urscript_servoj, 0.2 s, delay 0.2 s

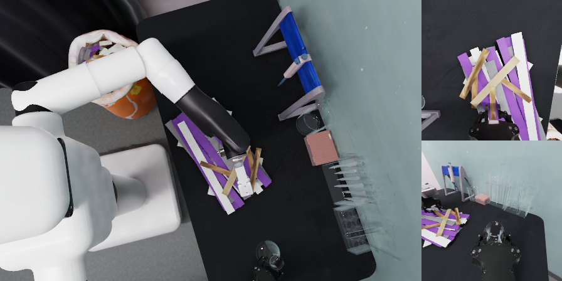R joints -6 56 -6 -84 47 -5 34, 488 -333 139, 78 57 -26, 59 -81 0, 39. L joints -80 16 98 -73 -15 60 -58, 457 50 64, 7 2 -100, -100 -6 -7, 25. Camera 347 -67 1154, 4 16 -99, 97 -24 0
servoj([-0.1114, 0.9745, -0.1034, -1.4688, 0.8252, -0.0786, 0.6017]) # right
rq_move(110) # right
servoj([-1.3926, 0.2787, 1.7039, -1.2738, -0.2677, 1.0547, -1.0199]) # left
rq_move(162) # left

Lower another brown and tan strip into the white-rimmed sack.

rq_move(255) # right
servoj([-1.3777, 0.2711, 1.7073, -1.2549, -0.2661, 1.0417, -1.0094]) # left
rq_move(164) # left
